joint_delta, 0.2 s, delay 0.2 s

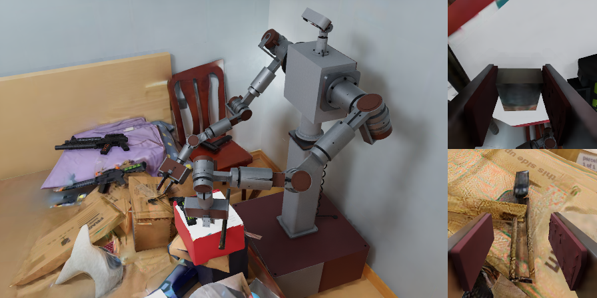R joints 130 -90 -99 -33 52 29 -57, 715 -158 235, 70 42 -58, 51 -86 -1, 41. L joints -149 -78 125 -47 -61 100 -85, 629 358 470, -17 -39 -91, 91 -42 1, 30. Camera 951 1417 1552, -28 -78 -56, -94 34 0

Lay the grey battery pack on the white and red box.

R515491495580601457392491 L510500500494503491496470
